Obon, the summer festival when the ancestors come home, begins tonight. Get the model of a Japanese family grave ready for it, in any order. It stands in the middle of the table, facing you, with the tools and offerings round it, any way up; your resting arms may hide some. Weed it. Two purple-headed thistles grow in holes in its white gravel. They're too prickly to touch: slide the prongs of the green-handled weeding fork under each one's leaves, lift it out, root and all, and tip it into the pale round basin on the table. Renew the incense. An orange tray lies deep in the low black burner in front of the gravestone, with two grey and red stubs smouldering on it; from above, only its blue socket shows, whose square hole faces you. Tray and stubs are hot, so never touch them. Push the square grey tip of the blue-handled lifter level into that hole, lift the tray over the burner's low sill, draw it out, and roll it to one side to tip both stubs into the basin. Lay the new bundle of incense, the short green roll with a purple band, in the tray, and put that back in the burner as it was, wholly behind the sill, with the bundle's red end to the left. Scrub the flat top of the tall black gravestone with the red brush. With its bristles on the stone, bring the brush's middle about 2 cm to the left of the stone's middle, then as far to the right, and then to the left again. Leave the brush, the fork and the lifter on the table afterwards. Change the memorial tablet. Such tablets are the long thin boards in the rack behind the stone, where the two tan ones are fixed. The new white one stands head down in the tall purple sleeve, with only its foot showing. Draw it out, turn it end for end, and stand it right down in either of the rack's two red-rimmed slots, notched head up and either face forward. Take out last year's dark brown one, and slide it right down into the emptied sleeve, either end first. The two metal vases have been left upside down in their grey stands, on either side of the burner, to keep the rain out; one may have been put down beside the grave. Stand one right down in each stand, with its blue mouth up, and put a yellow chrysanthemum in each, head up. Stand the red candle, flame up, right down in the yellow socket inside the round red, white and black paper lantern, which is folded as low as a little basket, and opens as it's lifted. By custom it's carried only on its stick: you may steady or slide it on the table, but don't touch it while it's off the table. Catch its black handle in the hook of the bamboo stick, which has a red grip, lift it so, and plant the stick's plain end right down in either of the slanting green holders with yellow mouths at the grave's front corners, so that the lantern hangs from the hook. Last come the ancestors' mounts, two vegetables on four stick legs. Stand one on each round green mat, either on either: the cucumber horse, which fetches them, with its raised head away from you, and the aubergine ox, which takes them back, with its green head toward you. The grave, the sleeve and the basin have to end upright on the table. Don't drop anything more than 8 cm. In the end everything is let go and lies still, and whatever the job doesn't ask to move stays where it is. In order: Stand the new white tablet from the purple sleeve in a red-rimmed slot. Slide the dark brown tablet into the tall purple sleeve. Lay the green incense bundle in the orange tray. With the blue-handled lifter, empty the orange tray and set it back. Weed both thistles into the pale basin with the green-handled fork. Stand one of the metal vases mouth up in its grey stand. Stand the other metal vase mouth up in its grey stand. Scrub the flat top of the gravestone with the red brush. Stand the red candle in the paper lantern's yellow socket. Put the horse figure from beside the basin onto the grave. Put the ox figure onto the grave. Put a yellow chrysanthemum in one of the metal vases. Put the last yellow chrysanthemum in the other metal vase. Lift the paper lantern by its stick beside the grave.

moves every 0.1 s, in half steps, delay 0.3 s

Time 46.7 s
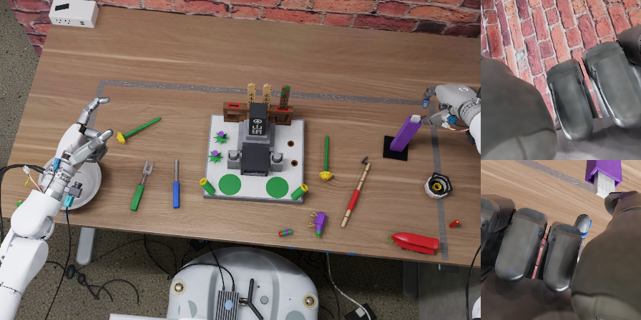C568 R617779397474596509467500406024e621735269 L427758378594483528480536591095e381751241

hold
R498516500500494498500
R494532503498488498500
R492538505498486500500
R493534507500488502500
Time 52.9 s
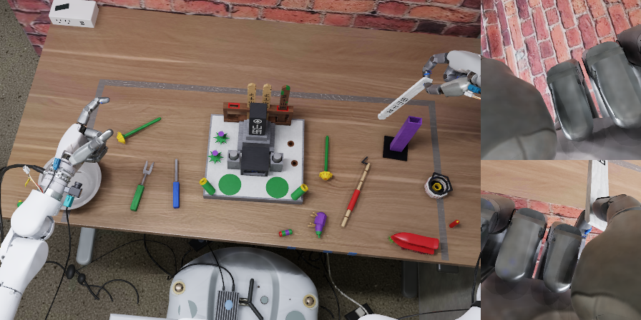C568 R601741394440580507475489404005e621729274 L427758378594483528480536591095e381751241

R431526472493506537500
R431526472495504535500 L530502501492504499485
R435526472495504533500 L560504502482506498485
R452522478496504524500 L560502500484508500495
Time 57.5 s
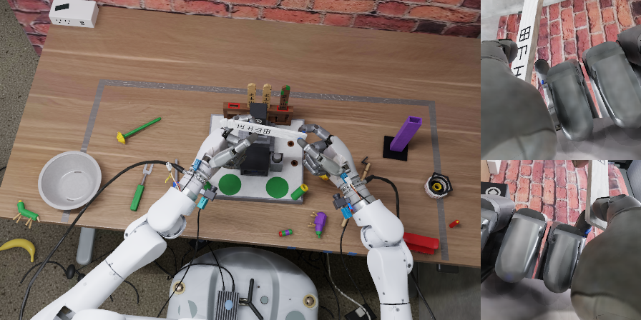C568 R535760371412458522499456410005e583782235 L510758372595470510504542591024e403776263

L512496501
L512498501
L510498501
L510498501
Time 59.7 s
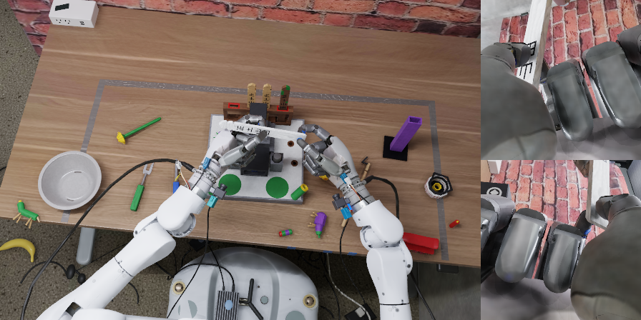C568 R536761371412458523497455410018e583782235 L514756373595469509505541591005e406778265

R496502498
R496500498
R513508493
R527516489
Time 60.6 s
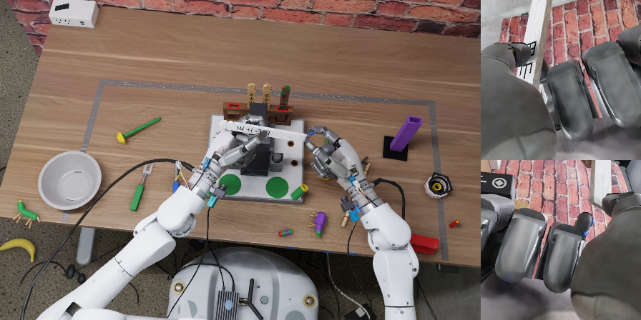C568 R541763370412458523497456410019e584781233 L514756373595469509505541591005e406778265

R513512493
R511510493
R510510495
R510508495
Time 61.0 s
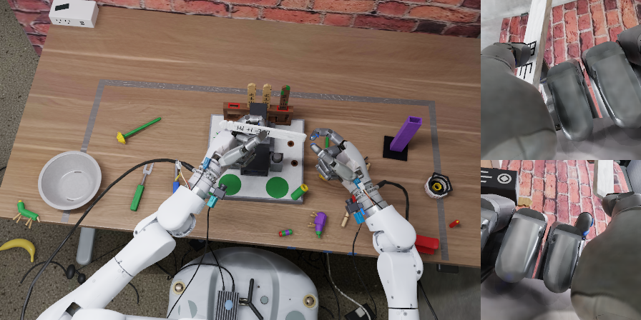C568 R544764369412458523498456410019e585781233 L514756373595469509505541591005e406778265

R508506495
R502504496
R498504496
R496502496
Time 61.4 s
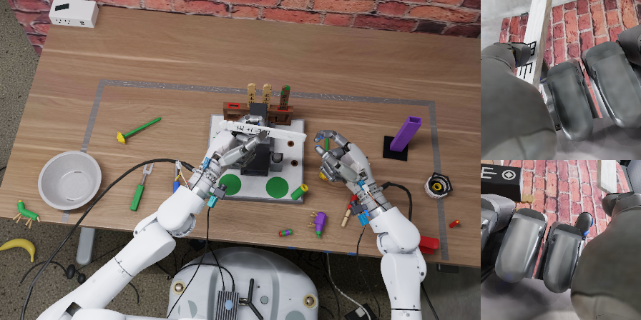C568 R547765369412458523498456410019e585780232 L514756373595469509505541591005e406778265

R496502496
R496502496
R496502496
R496502496
R496502496
R498502498
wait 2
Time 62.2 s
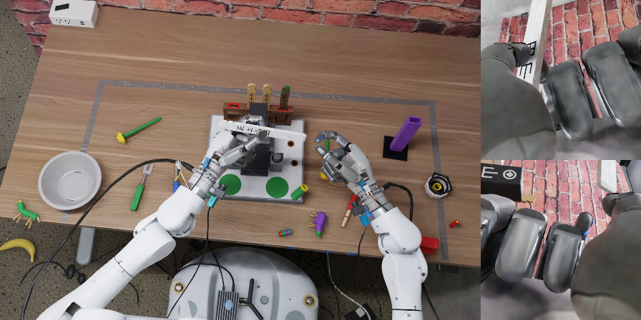C568 R547765368412459523497456410019e586780231 L514757373595470509505541591005e403775266

R524492500502506496500 L475486510503502512500
R548482499503512492500 L452472521506504522500
R562476500503514488500 L436456528510504525500
R566478498503514488500 L437456530513506527500
R572482499505514489500 L439460534511506529500
R564486500503512492500 L445464533510504525500
R566490500503514490500 L451466533510504525500
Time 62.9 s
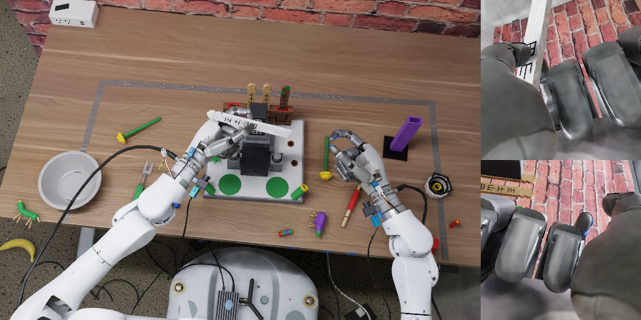C568 R557762368411464529487458410019e588778229 L504752377599484504502538592005e395768270

R570492499503514488500 L451474537509506527500
R566492500503514490500 L453474539510504525500
R568494502503514490500 L458478540510504525500
R572496501505516487500 L462486540509506527500
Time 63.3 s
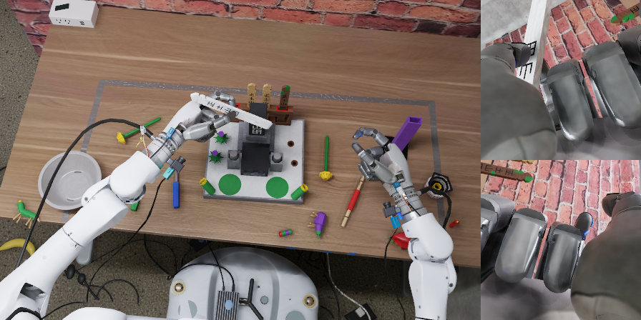C568 R572759368412469537475462411019e591776227 L494747384600505499499532595005e386756276

R566496500505516489500 L466486539508504523500
R536498501501508494500 L468490545511504527500
R510502499 L471500551511508535500
L475506559512508537500
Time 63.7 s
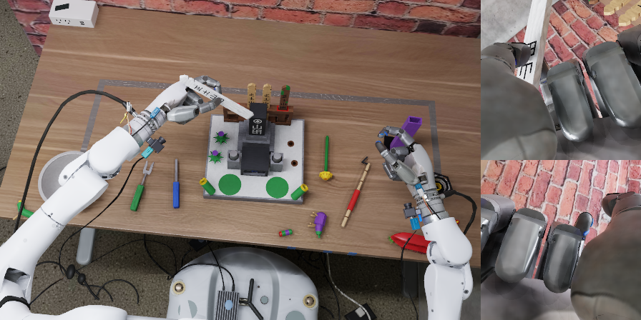C568 R584758368414474544465467412019e592775226 L487744390598520497498527596005e383748281

L483510558512506537500
L497526555511508535500
L505532552511508535500
L518542546509508535500
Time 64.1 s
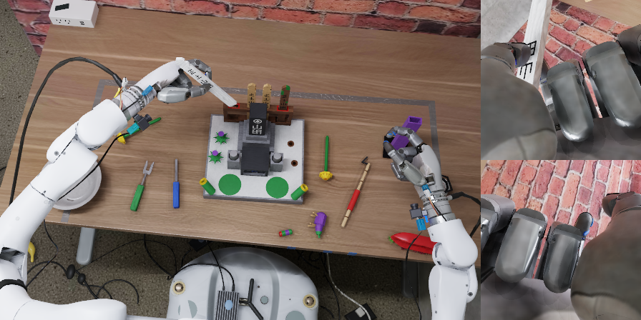C568 R585758368414475545464467413019e592775226 L482747400589545494497519598005e384742291

L526548544509508533500
L523534528506506522500
L526538520504506518500
L530548523506506524500
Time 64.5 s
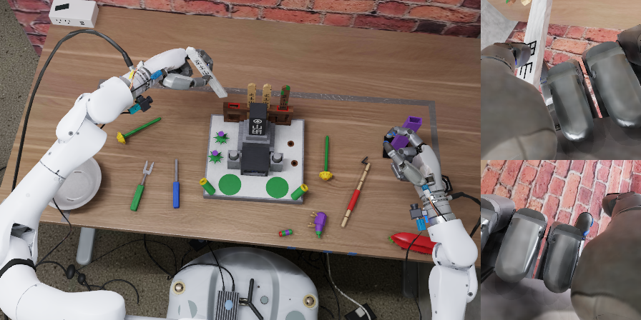C568 R585758368414475545464467413019e592775225 L484756410574567495498510599005e389740301

L536552521506508524500
L538552517504506520500
L533550513504504518500
L531546509503504514500
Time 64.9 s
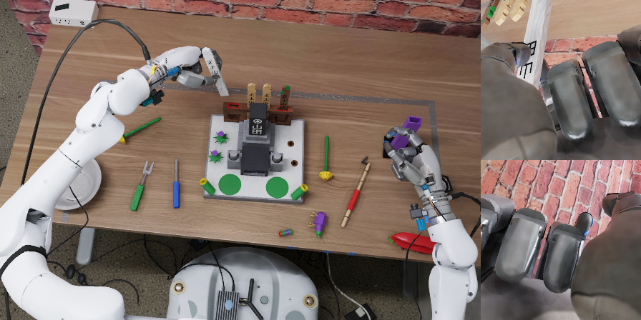C568 R585759368414475545464467413019e592775225 L489765414563577495500506600005e394741308

L523538508501504512500
L515522505501502508500
L512516503
L508518503500502504500
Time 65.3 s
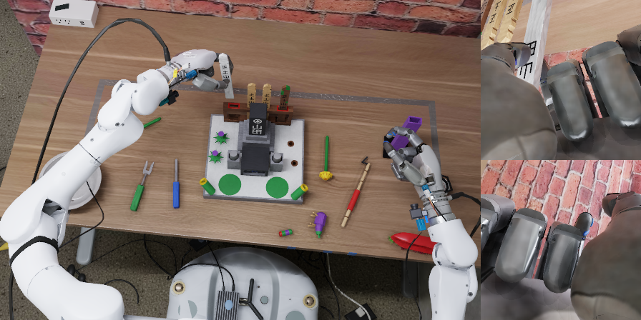C568 R585759368414475545464467413019e592775225 L494774417554584496502504600005e399742312

L508520501
L508516501500502502500
L508514501502500502500
L506514501
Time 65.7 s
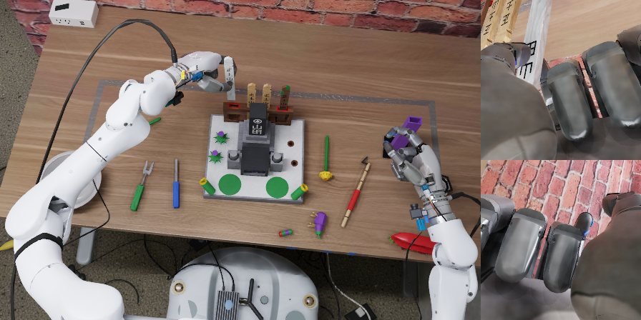C568 R585758368414475545464467413019e592775225 L496778417552585496503503600005e401743313

L506516499500502502500
L506514499
L504508500
hold
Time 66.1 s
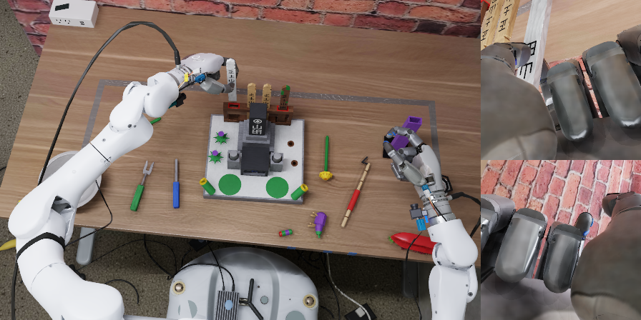C568 R585758368414475545464467413019e592775225 L497781418551586496503502600005e402743314

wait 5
L502502500
L504506498500502502500
L504510498
L502512498
L500514498
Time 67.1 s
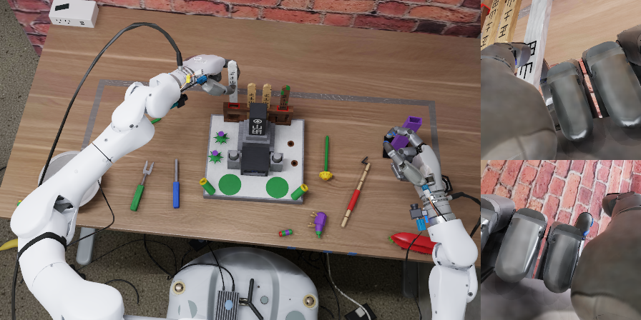C568 R585758368414475545464467413019e592775225 L497782418550586496504502600005e403744314

L500516498
L500518498
L500516500
L500516500
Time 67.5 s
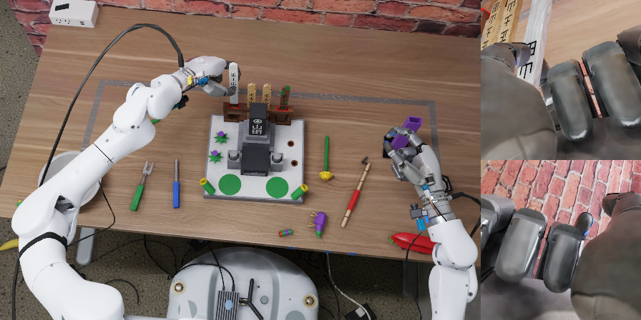C568 R585758368414475545464467413019e592775225 L498784417550587496505502600005e403744314

L500516500
L500512498
L498508498
L498506500
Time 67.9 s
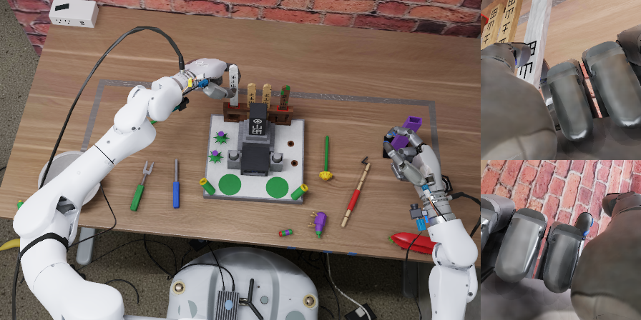C568 R585758368414475545464467413019e592775225 L498786417550587496505502600005e404745314

L498506500
L498506498
L498506498
L498506500
L498506500
L498506500
L498506498
L498506498
L498506498
L498506500
L498516500
L500526500
L500538498
L498552496
L497564492
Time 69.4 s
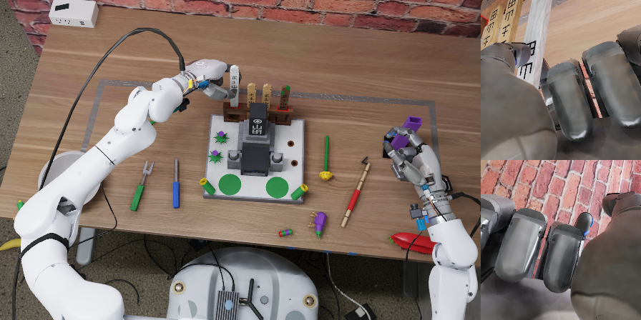C568 R585758368414475545464467413019e592775225 L498787418551586497505500600005e404746313

L498550496
L498520502
L498516502
L498516502
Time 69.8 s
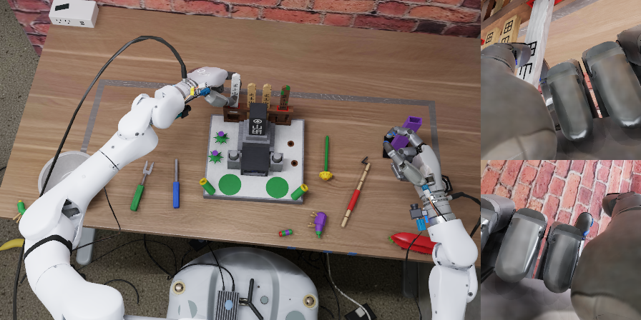C568 R585758368414475545464467413019e592775225 L498797417550587495505503600004e405748313

L498518502
L498516502
L500514502
L498512504
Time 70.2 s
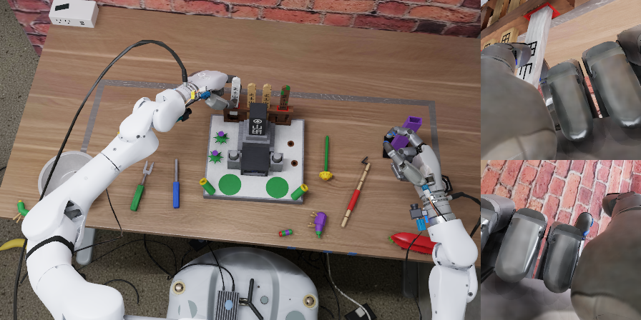C568 R585758368414475545464467413019e592775225 L498800417550587495505503600004e406750313

L498514502
L500510502
L500506502
hold
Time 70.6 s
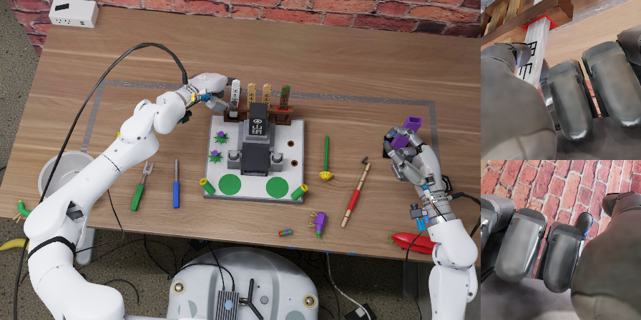C568 R585758368414475545464467413019e592775225 L498803417550587495505503600004e407750312

hold
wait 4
L500498502500500500520
L500498502500500500520
L500498500500500500511
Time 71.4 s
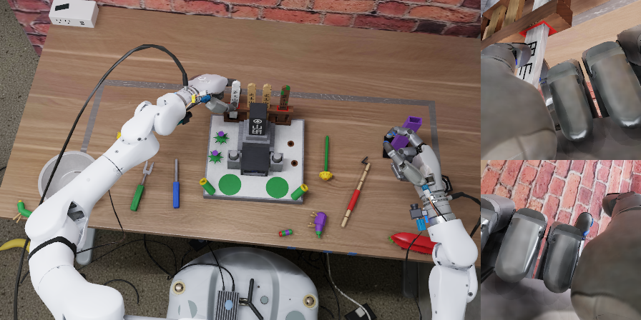C568 R585758368414475545464467413019e592775225 L498804417550587495505503600004e407751312

hold
hold
hold
hold
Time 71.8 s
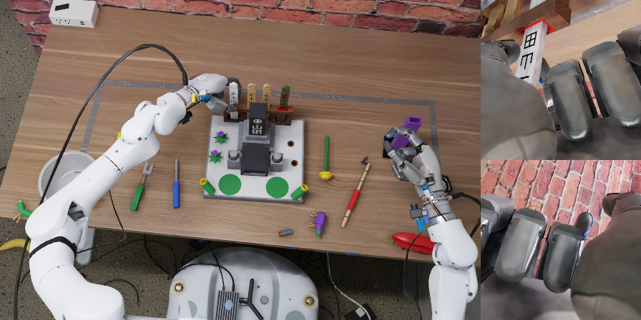C568 R585758368414475545464467413019e592775225 L498804418550587496505502600019e407751312

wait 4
L490496501
L482492502
L470484503
L464480501
L454478502
L452476503
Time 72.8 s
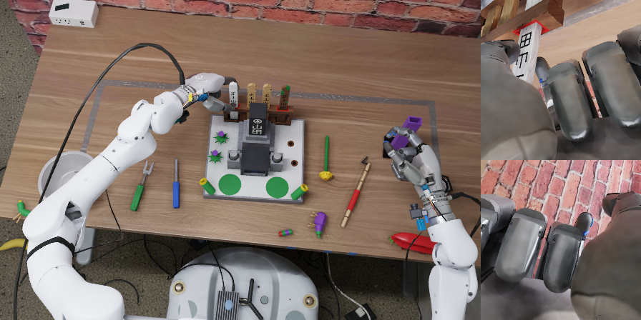C568 R585758368414475545464467413019e592775225 L495802418549587496505503600019e405750312

R489500511501496490500 L457460492499496488500
R478500522500492478500 L464444483498492478500
R476496524500492476500 L470448481498492478500
R473496529502490476500 L468450477498492478500
